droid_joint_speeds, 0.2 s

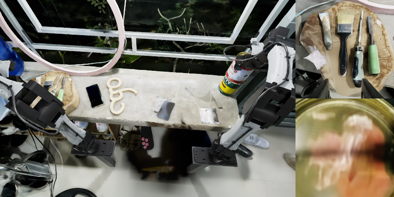R joints -22 101 101 -67 -8 -20, 388 -430 230, 41 -2 -91, 0 -100 2, 98. L joints 71 96 97 -74 30 56, 194 607 249, 56 8 -82, 17 -98 3, 36. Camera -182 16 845, 50 3 -86, 7 -100 0

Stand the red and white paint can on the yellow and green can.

[-0.04, -0.16, -0.18, 0.05, -0.01, -0.05, 0.00, 0.00, 0.00, 0.00, 0.00, 0.00, 0.00, 0.63]
